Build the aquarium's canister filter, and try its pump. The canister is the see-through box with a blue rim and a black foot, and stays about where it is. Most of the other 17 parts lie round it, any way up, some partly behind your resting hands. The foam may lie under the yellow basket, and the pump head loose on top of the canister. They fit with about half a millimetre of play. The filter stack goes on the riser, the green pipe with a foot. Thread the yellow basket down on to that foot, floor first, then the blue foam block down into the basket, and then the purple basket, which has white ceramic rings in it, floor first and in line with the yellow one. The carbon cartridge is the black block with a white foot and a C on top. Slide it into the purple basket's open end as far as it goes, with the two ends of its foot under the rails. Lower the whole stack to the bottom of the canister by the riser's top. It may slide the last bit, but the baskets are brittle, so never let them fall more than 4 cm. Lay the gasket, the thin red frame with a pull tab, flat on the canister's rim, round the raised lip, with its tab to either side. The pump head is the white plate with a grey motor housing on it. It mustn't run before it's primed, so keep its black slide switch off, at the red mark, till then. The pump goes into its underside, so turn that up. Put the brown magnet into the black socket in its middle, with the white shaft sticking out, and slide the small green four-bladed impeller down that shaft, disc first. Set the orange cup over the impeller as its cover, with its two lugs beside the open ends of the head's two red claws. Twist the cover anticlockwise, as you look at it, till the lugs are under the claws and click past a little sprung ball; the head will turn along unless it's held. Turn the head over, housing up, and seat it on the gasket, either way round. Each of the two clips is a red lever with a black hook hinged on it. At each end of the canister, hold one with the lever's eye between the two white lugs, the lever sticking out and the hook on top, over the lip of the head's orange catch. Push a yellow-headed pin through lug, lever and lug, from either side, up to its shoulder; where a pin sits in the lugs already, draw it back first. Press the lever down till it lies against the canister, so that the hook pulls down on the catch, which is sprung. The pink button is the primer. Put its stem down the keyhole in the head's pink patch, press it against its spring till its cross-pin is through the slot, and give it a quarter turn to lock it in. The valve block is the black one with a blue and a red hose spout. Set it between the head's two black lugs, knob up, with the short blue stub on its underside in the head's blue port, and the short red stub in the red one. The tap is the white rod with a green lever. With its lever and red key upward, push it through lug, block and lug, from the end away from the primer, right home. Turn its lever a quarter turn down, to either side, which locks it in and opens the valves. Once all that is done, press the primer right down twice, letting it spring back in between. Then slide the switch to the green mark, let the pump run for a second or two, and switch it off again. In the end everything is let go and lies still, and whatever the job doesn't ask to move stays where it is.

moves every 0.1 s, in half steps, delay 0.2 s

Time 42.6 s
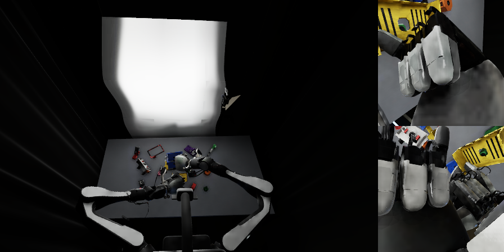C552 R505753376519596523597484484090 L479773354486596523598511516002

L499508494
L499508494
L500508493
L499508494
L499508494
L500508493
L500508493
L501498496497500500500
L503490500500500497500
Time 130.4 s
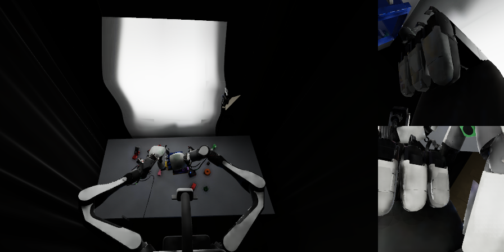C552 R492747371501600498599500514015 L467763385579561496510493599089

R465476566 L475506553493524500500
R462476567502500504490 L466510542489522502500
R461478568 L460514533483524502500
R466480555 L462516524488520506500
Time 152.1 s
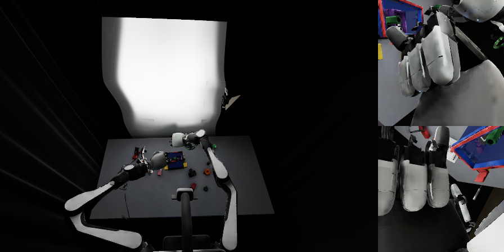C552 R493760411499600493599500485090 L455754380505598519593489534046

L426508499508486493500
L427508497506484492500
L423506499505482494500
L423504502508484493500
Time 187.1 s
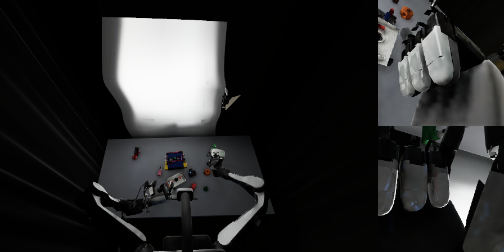C552 R550786395459588524450500413026 L468765347522564573598488482090

R475512503499504504500
R482512507
R488512506
R492512504
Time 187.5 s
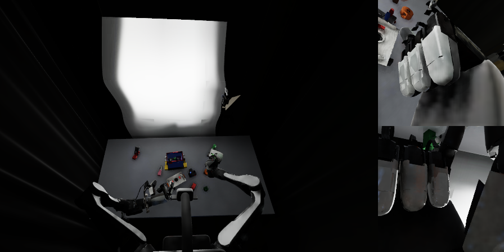C552 R545788395458586527443498418026 L468765347522564573598488482090

R494516501
R493516500
R493510500500500500476
R494504501500500500476
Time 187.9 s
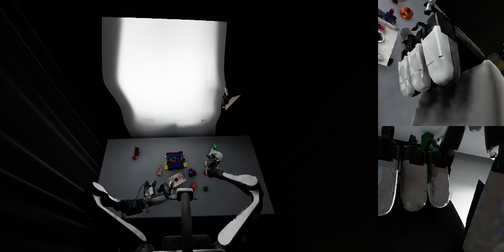C552 R545790396457586528443498418026 L468765347522564573598488482090

R494502501500500500486
hold
hold
hold
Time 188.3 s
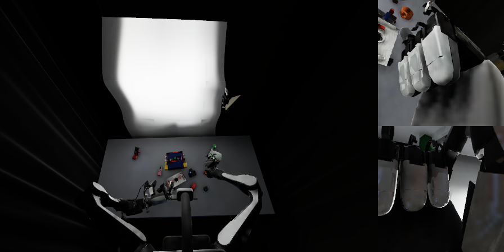C552 R544791396457586528443498418007 L468765347522564573598488482090

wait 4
R499470502500498500496 L503492502502508501500
R500442503500496500496 L508484506504514505500
R496420502500488503496 L510474510508522509500
R497406508505482504496 L508470513513524510500
R496418505504482505496 L503474512513522510500
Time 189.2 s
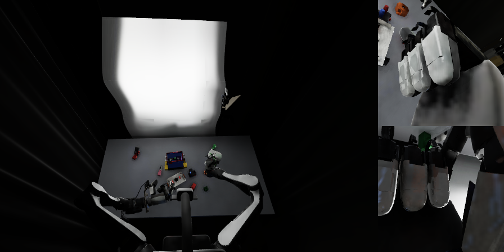C552 R544787395458587525445497416007 L469764346526565571596489475090

R485426494504478505496 L506474512512524511500
R470428483503472502496 L508470513512528514500
R474448488503480502496 L502476511513518510500
R462466481504480505496 L500478510513518510500
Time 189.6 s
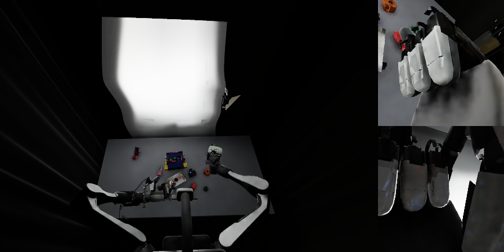C552 R541772393455588517461498408007 L472759348536563569590497457090

R447476470502476504496 L505480506510522510500
R444478468503476502496 L504474511511520508500
R441482468503478502496 L502476511511518508500
R435488463500478503496 L504478508510520510500
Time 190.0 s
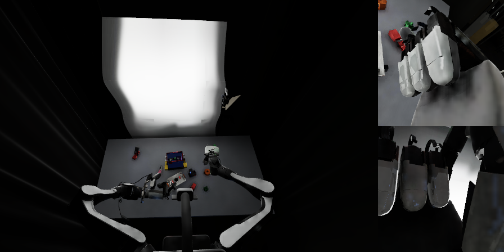C552 R535769390452587513472498404007 L473756349540562568585504447090

R427490460500476503496 L504478508510522510500
R447490475500482503496 L501484508508514506500
R445490471502482501496 L502484507508514506500
R440490467502480501496 L505482506507518508500
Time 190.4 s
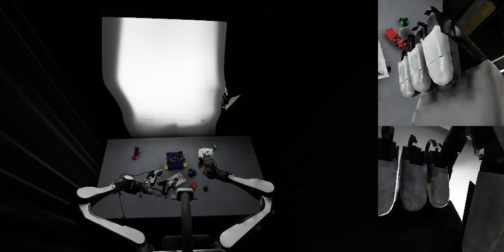C552 R523768382450587505487498401007 L474751350546560565576512436090

R430490460503476502496 L507478508510522507500
R425490456502476504496 L506478509510520510500
R424490455500474503496 L507482508510522510500
R425490456500474503496 L507480508510522510500
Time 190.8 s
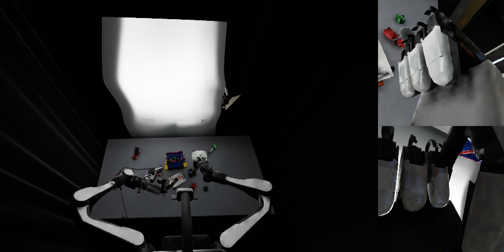C552 R513767376450587499499499400007 L475749352550561561567518428090

R424488458500474503496 L506482509509522512500
R425490456502474501496 L507480508510524510500
R426488459502474504496 L507480508510522510500
R430496460500472503496 L505488504505514506500
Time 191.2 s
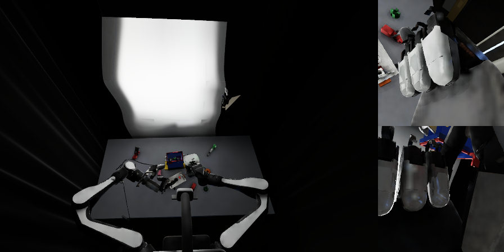C552 R503767369451587492513499401007 L476745353553562558556526421090

R438500466502472501496 L504494501502506501500
R451502473502478501496
R463508479500476503496
R473514482502474501496
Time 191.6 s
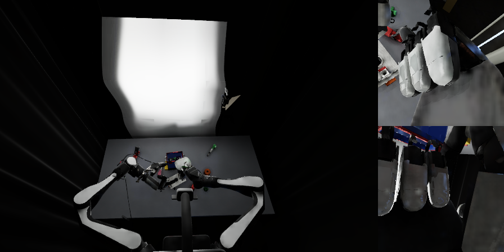C552 R490767361453587483532499405007 L477743353556562555548530418090

R483516490500476500496
R495522494498484499496
R500520497499490502496
R504520498500492500496
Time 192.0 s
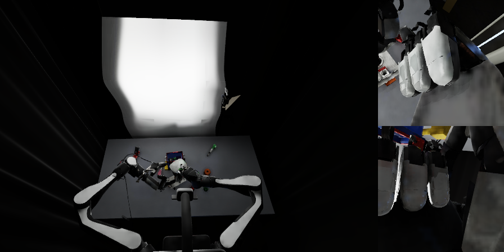C552 R486769359455587478545500411007 L477743353556562555548530418090

R504520498500492497496
R503518500498494499496
R501518498500494500496
R504512498
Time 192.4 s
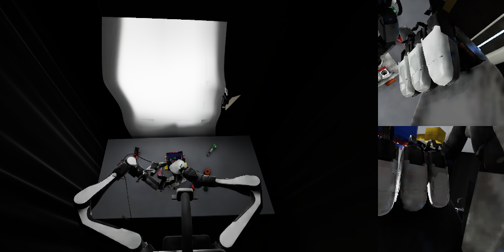C552 R486772359456586475550500413007 L477743353556562555548530418090

R504508498
R503502500
hold
hold
